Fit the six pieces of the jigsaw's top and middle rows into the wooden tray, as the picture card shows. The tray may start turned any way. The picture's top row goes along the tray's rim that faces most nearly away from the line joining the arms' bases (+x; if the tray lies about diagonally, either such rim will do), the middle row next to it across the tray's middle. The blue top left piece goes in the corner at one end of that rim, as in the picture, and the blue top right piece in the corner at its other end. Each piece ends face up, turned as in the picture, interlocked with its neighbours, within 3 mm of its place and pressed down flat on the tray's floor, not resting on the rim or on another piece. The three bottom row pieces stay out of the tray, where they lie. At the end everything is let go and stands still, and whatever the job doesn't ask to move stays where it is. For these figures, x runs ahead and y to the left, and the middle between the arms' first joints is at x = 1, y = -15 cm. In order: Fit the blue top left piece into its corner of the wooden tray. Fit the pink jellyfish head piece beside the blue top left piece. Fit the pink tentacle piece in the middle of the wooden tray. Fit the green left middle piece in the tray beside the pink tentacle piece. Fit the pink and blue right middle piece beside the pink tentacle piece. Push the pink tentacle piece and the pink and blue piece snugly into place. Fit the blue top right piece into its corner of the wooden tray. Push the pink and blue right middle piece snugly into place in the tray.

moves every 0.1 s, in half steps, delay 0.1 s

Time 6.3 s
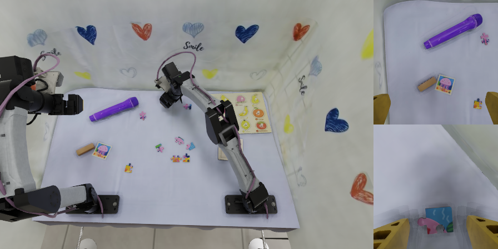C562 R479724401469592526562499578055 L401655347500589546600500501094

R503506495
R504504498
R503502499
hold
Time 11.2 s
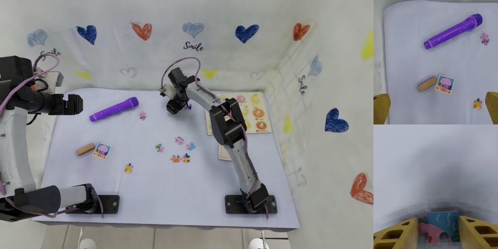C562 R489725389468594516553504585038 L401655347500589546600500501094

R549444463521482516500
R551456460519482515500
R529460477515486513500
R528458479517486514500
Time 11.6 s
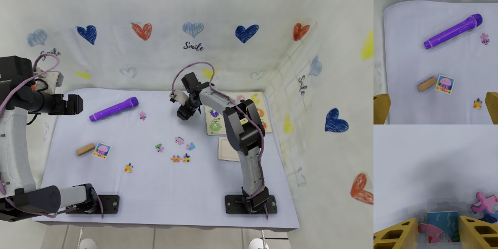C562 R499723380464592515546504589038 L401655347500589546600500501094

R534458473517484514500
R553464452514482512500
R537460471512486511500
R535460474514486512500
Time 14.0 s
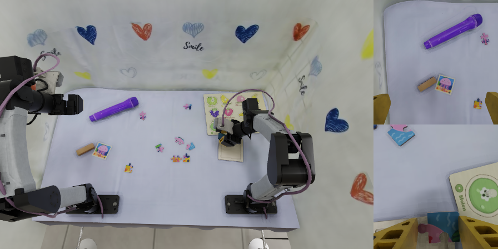C562 R539719348444583510515497599038 L401655347500589546600500501094

R508506477496490507500
R508508477493490508500
R504506477494492506500
R500502479494494506500
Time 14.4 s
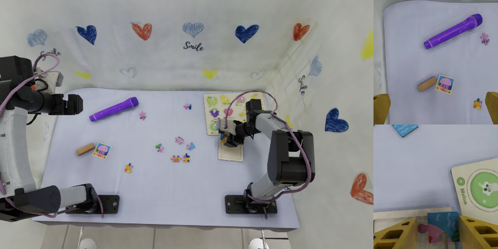C562 R542720347443582508511497599038 L401655347500589546600500501094

R497496482496496507500
R496496484494498506500
R496496484493500505500
R496496484493500505500
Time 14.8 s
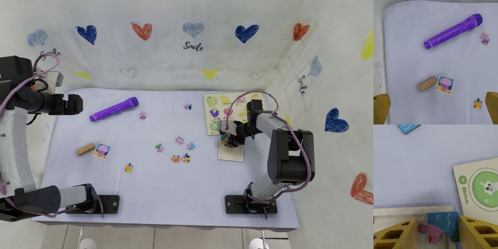C562 R542720347442581508509497600038 L401655347500589546600500501094

R496498486494500503500
R497498489
R500498493
R500500496
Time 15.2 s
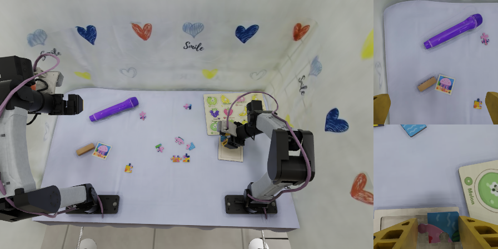C562 R541720346441581506509500600038 L401655347500589546600500501094

hold
hold
hold
hold
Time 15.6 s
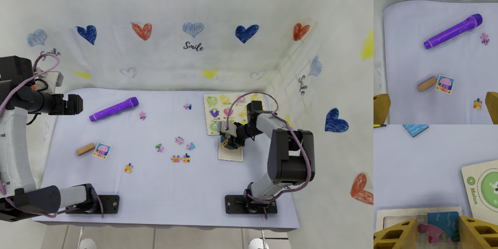C562 R541720345441581505509500600038 L401655347500589546600500501094

hold
R503508502
R505516503502502501500
R505520503
R506522506
R502520508500502500500
R502520508
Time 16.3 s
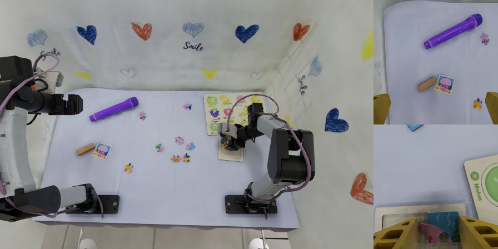C562 R542723344441581506510501599038 L401655347500589546600500501094

R502518508
R503518506
R503518506
R503514506
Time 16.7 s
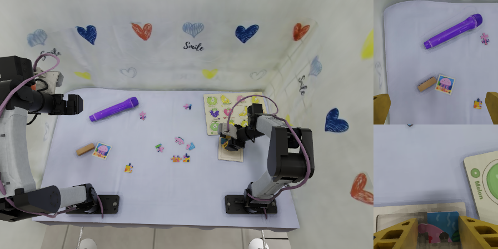C562 R543725345441581506511501599038 L401655347500589546600500501094

R502510504
R502508504
R501506503
R501506503
R501506503
R501506503
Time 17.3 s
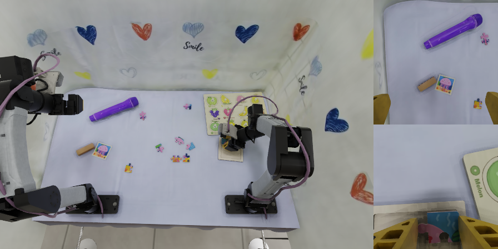C562 R543725345441581506511500599038 L401655347500589546600500501094

R499504502
hold
hold
hold
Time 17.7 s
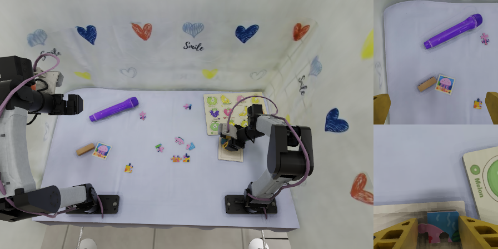C562 R543726345441581506511500599038 L401655347500589546600500501094

hold
R500498500502500501500
hold
R500500500503500499500
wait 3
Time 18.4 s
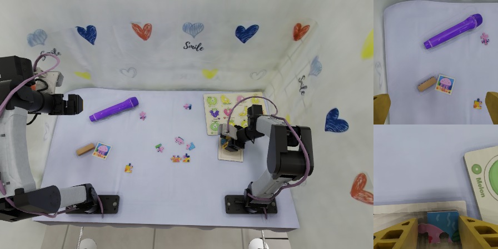C562 R543726345441581506511500599038 L401655347500589546600500501094

hold
hold
hold
R500498500502500501514
R499500502500500500505
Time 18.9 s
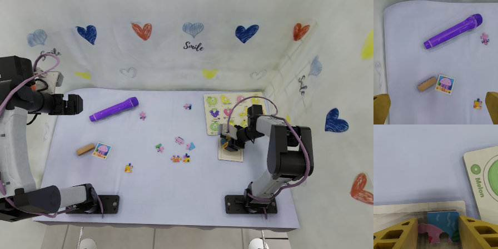C562 R543726345441581507511499599042 L401655347500589546600500501094

hold
R499500502500500500495
hold
hold
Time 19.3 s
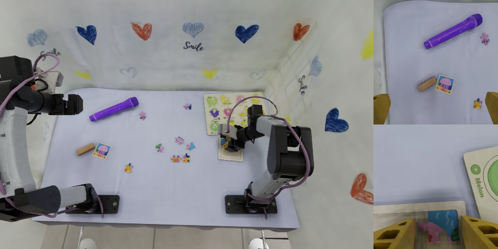C562 R543726345441581507511499599043 L401655347500589546600500501094

R500486500
R502472501
R480458502498510487500
R461450508496520475500
R438462508493526468500
R431480511490532469500
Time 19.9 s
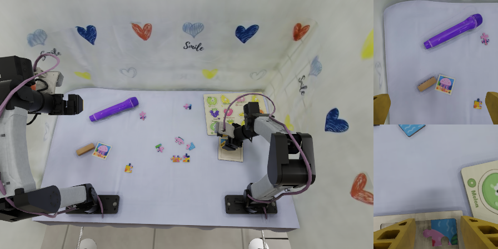C562 R536719345447584509512497599043 L401655347500589546600500501094

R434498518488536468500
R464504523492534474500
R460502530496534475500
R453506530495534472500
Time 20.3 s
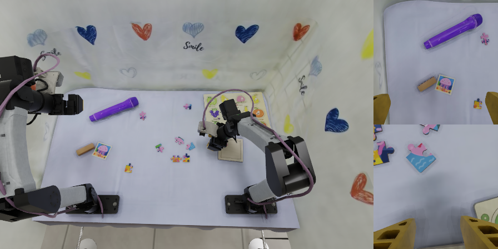C562 R525718344458590508522502598043 L401655347500589546600500501094

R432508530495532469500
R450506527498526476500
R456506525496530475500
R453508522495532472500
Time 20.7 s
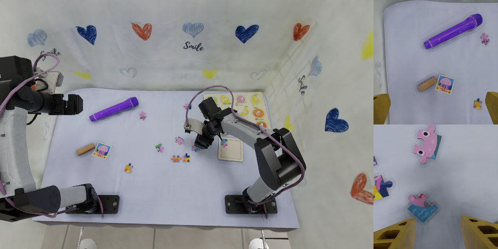C562 R514719345468594508530502595043 L401655347500589546600500501094

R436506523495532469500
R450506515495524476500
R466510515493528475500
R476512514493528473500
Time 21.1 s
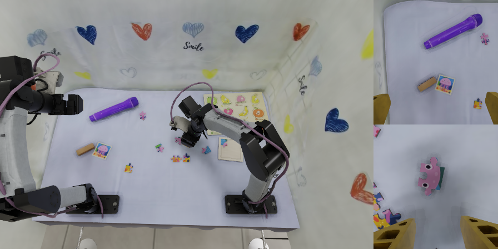C562 R503719346478597506539503592043 L401655347500589546600500501094

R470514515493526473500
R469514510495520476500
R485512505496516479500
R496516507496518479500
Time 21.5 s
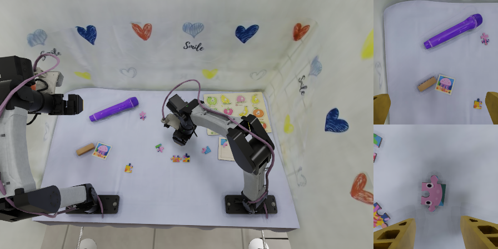C562 R496720348486599504547503588043 L401655347500589546600500501094

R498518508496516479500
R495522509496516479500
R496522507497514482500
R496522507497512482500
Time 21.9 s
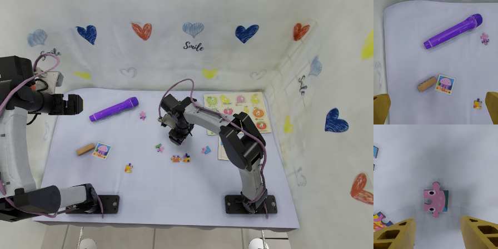C562 R494721348493600500553503585043 L401655347500589546600500501094

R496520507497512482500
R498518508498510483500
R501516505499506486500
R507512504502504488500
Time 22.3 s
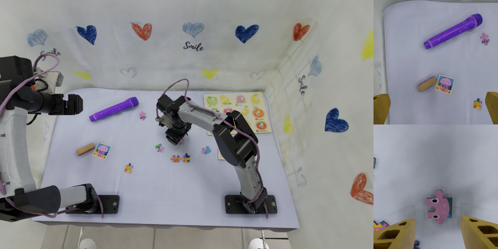C562 R493723348497600498557504582043 L401655347500589546600500501094

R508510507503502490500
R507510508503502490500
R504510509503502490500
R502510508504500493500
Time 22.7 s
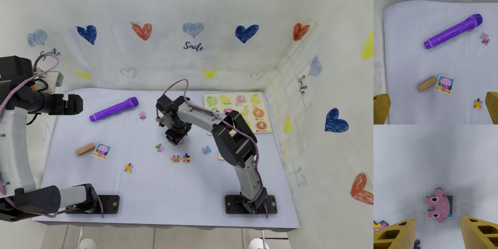C562 R494723348499600498558502581043 L401655347500589546600500501094

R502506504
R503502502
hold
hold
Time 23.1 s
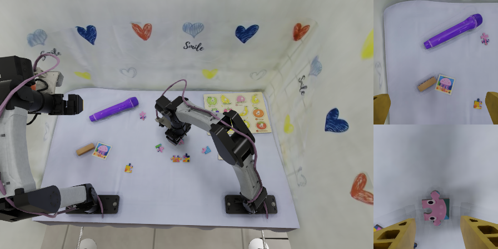C562 R494724349502600499558500582043 L401655347500589546600500501094

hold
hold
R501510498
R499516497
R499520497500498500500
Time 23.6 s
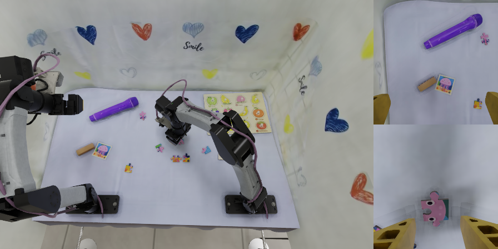C562 R494725349502600499558500582043 L401655347500589546600500501094

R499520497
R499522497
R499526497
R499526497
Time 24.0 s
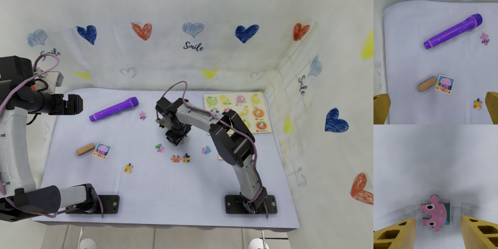C562 R494727349501600500558499582043 L401655347500589546600500501094

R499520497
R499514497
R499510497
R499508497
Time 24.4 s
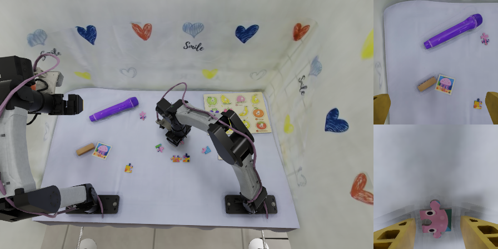C562 R494728349501600500558499582043 L401655347500589546600500501094

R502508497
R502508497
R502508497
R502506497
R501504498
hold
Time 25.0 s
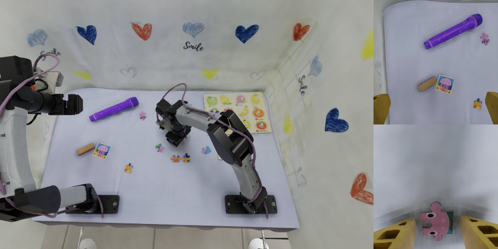C562 R494729349502600499558500582043 L401655347500589546600500501094

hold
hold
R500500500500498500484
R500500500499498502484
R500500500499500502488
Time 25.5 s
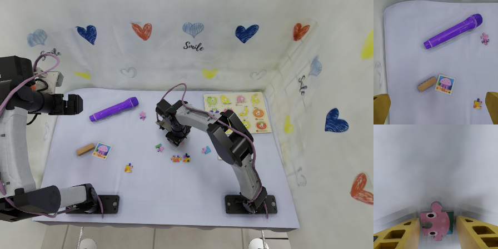C562 R494729349502600500557499582028 L401655347500589546600500501094

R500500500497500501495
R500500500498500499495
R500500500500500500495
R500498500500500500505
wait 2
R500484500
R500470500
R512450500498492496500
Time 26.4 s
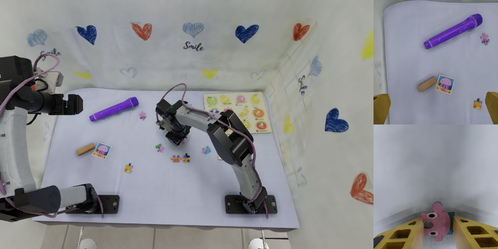C562 R494729348502600499557500582028 L401655347500589546600500501094

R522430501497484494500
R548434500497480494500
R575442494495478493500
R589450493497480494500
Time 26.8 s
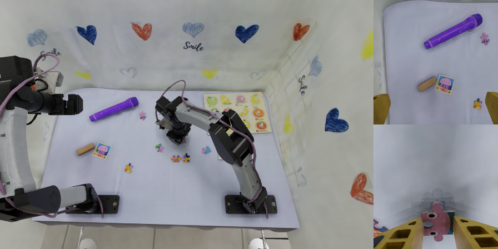C562 R498724348506600495549501587028 L401655347500589546600500501094

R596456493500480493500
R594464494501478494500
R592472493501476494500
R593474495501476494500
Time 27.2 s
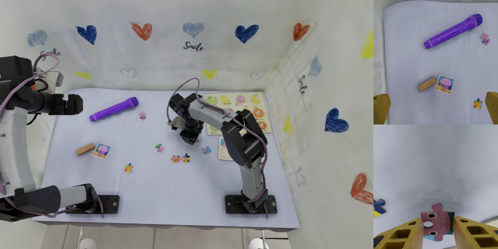C562 R514721346511599493542502591028 L401655347500589546600500501094

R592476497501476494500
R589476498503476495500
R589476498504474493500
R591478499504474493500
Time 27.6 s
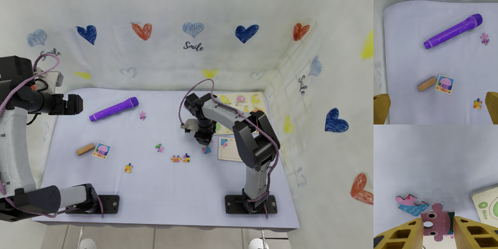C562 R529721345516598491534503594028 L401655347500589546600500501094

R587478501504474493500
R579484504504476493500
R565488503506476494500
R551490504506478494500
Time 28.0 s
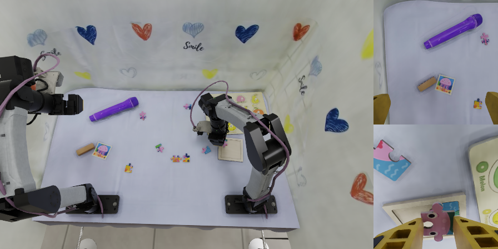C562 R542721345520598491524504597028 L401655347500589546600500501094

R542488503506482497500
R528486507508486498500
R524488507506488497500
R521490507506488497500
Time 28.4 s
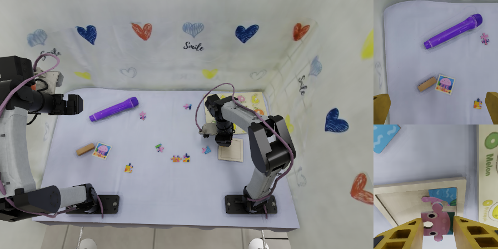C562 R547722345523597493517503599028 L401655347500589546600500501094

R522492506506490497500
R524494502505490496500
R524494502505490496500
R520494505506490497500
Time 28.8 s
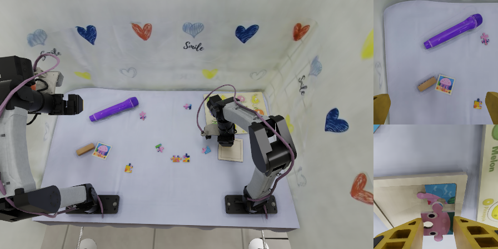C562 R549723345525597494512503599028 L401655347500589546600500501094

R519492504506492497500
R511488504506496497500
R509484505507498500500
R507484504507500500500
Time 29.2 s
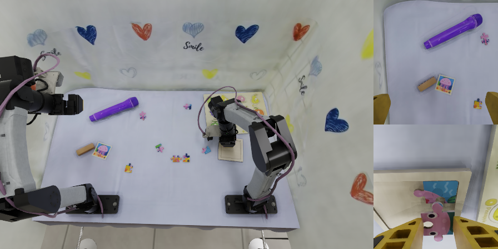C562 R551724345527596494509503600028 L401655347500589546600500501094

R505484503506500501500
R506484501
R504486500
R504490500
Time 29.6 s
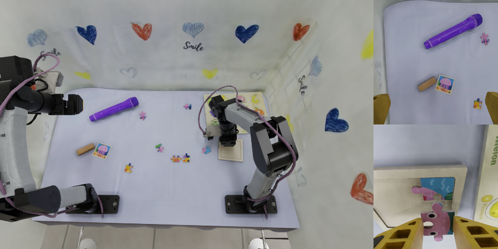C562 R551722346526597497509501600028 L401655347500589546600500501094

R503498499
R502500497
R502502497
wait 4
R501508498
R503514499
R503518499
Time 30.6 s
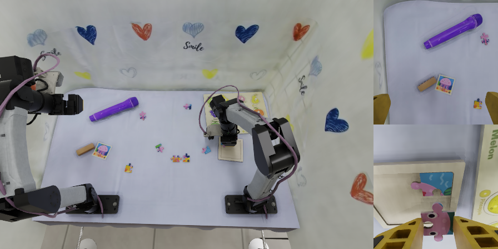C562 R552723345526596497509501600028 L401655347500589546600500501094

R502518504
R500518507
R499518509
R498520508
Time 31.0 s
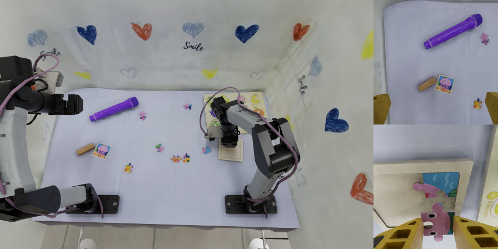C562 R553724345526597497509501600028 L401655347500589546600500501094

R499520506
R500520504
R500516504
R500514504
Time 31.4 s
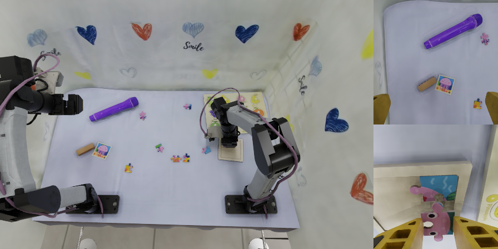C562 R553725345526597498509500600028 L401655347500589546600500501094

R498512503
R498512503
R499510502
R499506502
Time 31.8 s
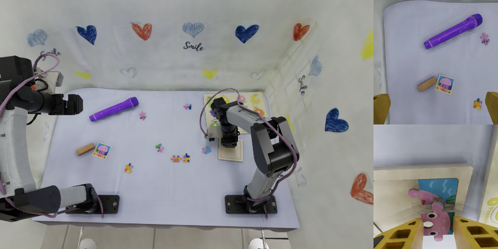C562 R553726345526597497509501600028 L401655347500589546600500501094

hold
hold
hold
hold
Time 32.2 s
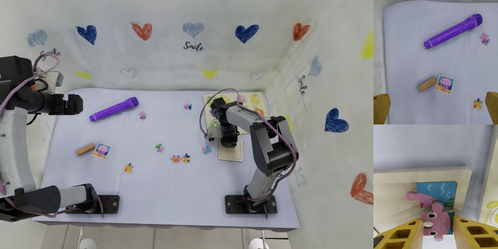C562 R552726346526597498509500600028 L401655347500589546600500501094

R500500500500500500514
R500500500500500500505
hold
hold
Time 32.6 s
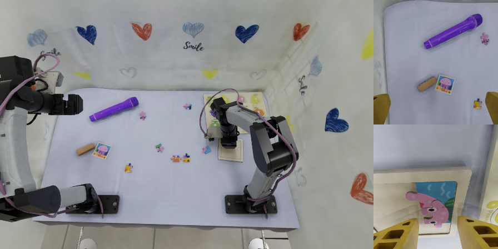C562 R552727346526597497509500600033 L401655347500589546600500501094

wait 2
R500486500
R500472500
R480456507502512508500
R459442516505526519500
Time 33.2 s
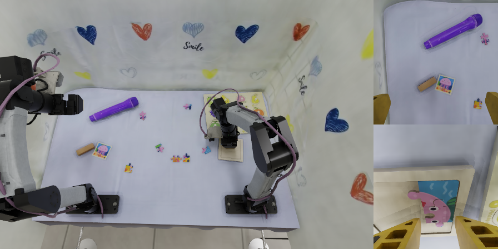C562 R553726345526596496509502600033 L401655347500589546600500501094

R432446526508532523511
R413460524507536525511
R402476518504534525507
R399490516502534524500
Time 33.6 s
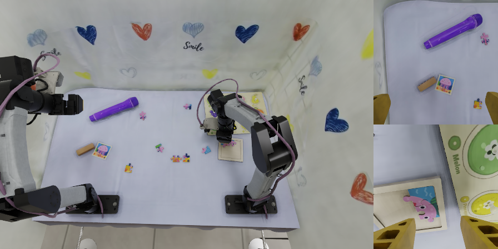C562 R542719351517599499523497597044 L401655347500589546600500501094

R401494517502536524500
R399492523505536524500
R425490519503528518500
R423490523505528519500
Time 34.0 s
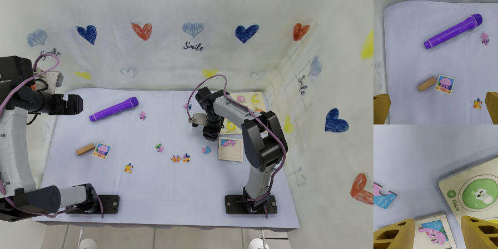C562 R529720353509600498536498593044 L401655347500589546600500501094

R416490526507530520500
R401490531509534524500
R419488525509526521500
R418488527509526521500
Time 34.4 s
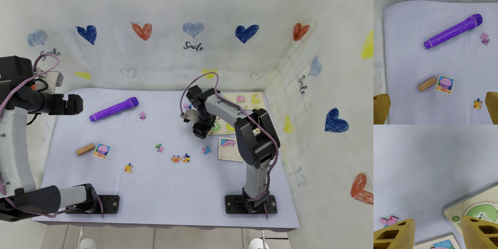C562 R518720356502600500547498589044 L401655347500589546600500501094

R413488531510528522500
R398488538512532523500
R417490528510524519500
R414488529511526520500
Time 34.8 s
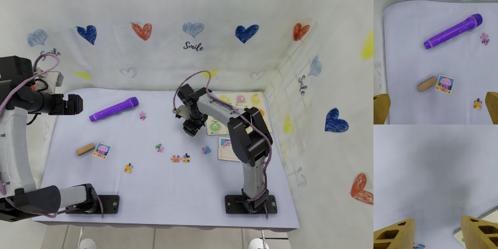C562 R508720360497600505556498583044 L401655347500589546600500501094

R412486533513528521500
R399486539515532522500
R417486533512524519500
R415486532514526520500
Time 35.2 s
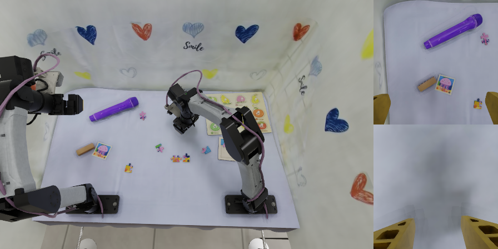C562 R497721363492599509565498576044 L401655347500589546600500501094

R415486536515528518500
R399486544519532520500
R417484536515524518500
R418484534516524516500
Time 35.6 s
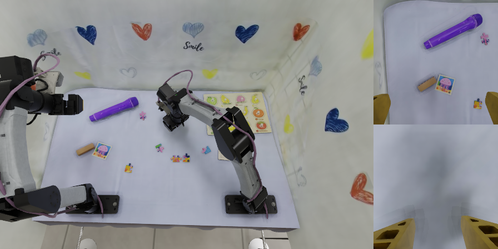C562 R485721366488598515573499568044 L401655347500589546600500501094

R418482538518528517500
R402482546521532519500
R425486535517526514500
R422486531517526514500
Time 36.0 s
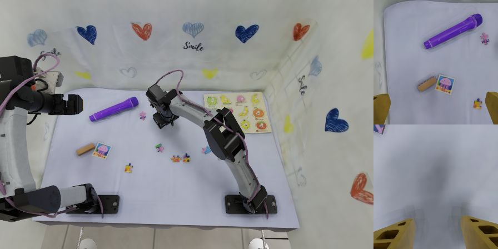C562 R474721370486596523580498560044 L401655347500589546600500501094

R419482537519528515500
R408480544523532516500
R429484531518524513500
R440488524516526512500
